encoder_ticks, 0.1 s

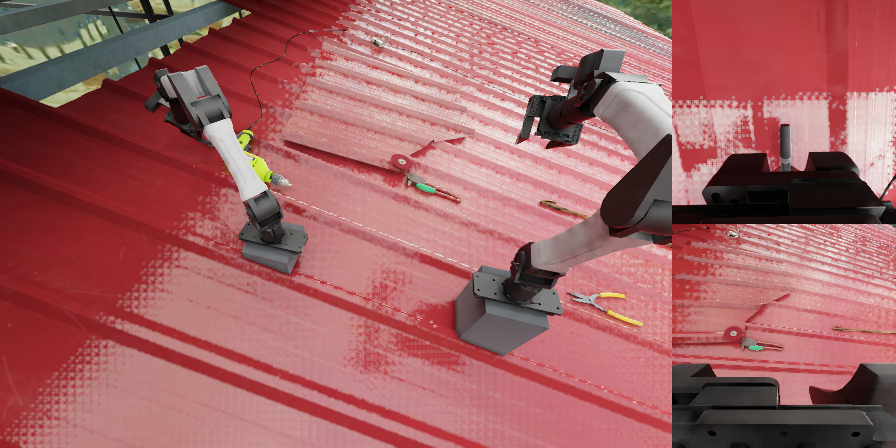R joints 1 72 71 -42 -1 1, 334 -321 316, 74 3 -67, 2 -100 -2, 74. L joints 57 131 114 -41 1 -30, 316 771 165, 30 44 -85, 95 -13 27, 12. Camera -421 19 717, 63 18 -75, 27 -96 0
2056,2864,2856,1574,2037,2059,74,2696,3538,3347,1582,2056,1711,12

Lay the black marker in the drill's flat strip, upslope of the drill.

2056,2864,2856,1574,2037,2059,74,2699,3550,3336,1586,2068,1715,0
